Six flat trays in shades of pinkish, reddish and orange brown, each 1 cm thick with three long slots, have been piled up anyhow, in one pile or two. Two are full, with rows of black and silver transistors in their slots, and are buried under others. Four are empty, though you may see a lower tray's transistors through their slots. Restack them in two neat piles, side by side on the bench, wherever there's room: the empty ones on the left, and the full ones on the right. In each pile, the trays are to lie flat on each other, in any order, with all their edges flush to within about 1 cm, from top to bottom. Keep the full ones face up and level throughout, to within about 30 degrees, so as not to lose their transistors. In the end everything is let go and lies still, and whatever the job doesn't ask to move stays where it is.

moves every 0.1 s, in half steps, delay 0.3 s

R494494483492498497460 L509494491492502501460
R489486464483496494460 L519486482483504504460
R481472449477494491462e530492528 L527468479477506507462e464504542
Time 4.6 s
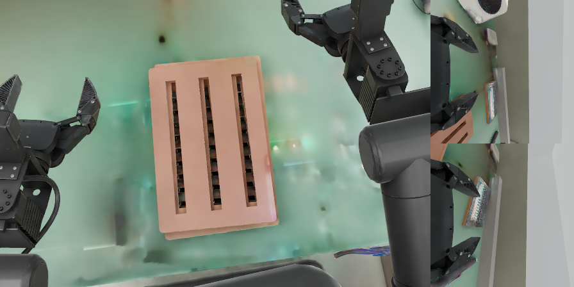C575 R534667373473527592596498529108e566663231 L429671331504529596600500496109e429660187

R478464442475494489478e528488546 L534464476473508506479e466510570
R486466466487494490493 L522464487485506506493
R484470466485494492500 L520468489485506506500
R481482445473494488500 L530480476473508504500
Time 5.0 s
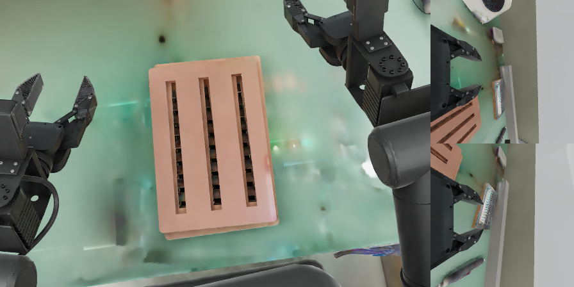C575 R531666362473546584595497532067e569662235 L435670325507547588600502491067e426661193

R480464441475492489500 L532464476473508504500
R492476471487496492500 L509476491483502506500e398462581
R503488452475498489500e578444581 L507488475471504506500e377442590
R506486458479498491500e570450566 L501484476475502505500e389444572
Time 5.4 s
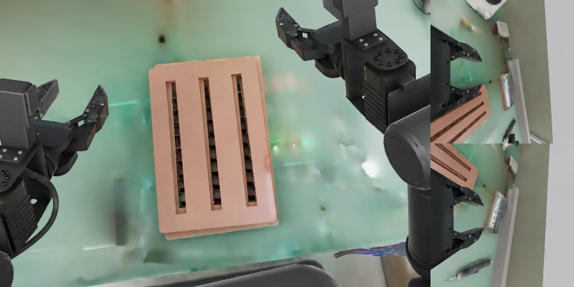C575 R525663353471558576592497538066e571660245 L442666321510558581599503485066e421662207

R502488442471494488500e579434573 L509488465465506505500e372420581
R498494425462492485500e598412578 L514496457456508508500e363396588
R502498440468494486500e587422560 L505504466465506507500e390410566
R507514434464496483500e581416555 L505516466464506511500e417414559
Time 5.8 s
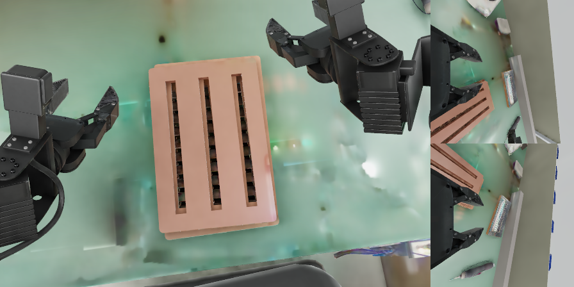C575 R523662347471566570591497541066e581653254 L446665319512566574598503482066e407654218

R499524433464494483500e564420549 L520520468466508510500
R488530438470490484500 L532524472469510506500
R485532444474490486500 L530528474471510504500e470436555
R487524460481494491500e521454527 L516520484479508505500e477448539
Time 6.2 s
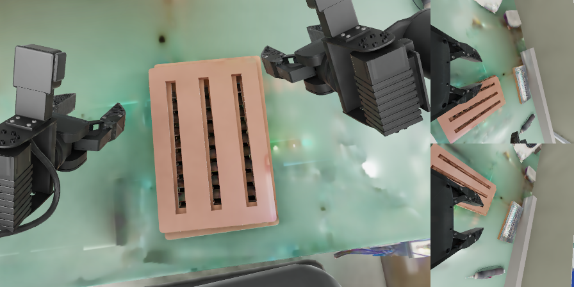C575 R521664333474583550589500545066e593640264 L450666311513583555597501476066e391640230

R491526464483494492500e515460524 L514524484481508505500
R486534452477492491500 L521534479475508503500
R487532460481494493500 L521528481480508501500e499474534
R487534464483494494500 L518530484481506504500e502472533
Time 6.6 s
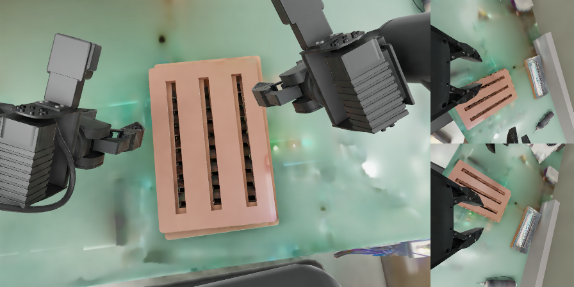C575 R518670323478591535586502550066e597632270 L455672306513591538595499470066e387631239

R486542456479494493500e497476522 L519538480479508503500
R486542456479494493500e497474524 L523540479477508503500
R491542460481494491500 L523540479480508501500
R491542464483494494500 L521538483482506502500e508478533
